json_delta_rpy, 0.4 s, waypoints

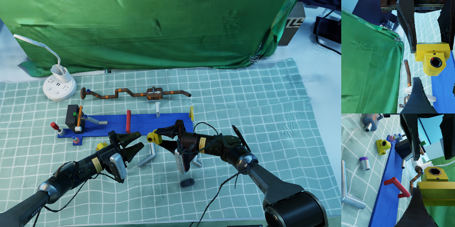R 311 -17 176, 30 91 -30, 52 11 85, 44. L 300 57 179, 52 -84 -18, -49 -11 -87, 40. Camera 48 -27 902, 43 -3 -90, -3 -100 2

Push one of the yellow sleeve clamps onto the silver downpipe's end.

{"right": {"position": {"x": 2.4, "y": 0.6, "z": 0.2}, "rotation": {"roll": -0.7, "pitch": -1.5, "yaw": 0.4}, "grip": 0.31}, "left": {"position": {"x": -2.9, "y": -2.9, "z": -3.0}, "rotation": {"roll": -0.8, "pitch": 0.7, "yaw": -1.3}, "grip": 0.41}}
